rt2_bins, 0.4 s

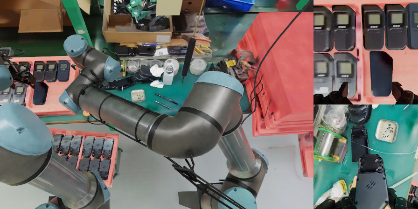R 551 178 141, 6 -7 -100, -96 -27 -4, 57. L 537 503 165, 0 0 -100, -2 -100 0, 80. Camera 69 -2 1035, 37 -8 -92, -8 -100 5

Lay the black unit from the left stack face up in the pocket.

0 117 119 184 148 146 130 204 128 128 128 128 128 128 22
